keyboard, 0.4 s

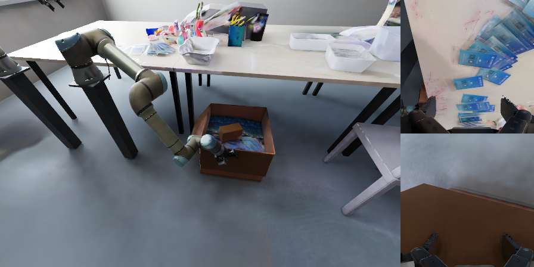R 187 903 627, 53 83 18, -85 53 6, 87. L -969 176 1376, 57 82 -8, 14 0 99, 87. Camera 450, -2 72 69, 100 2 0

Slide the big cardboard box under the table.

R> d1 f8 w4 L> x1
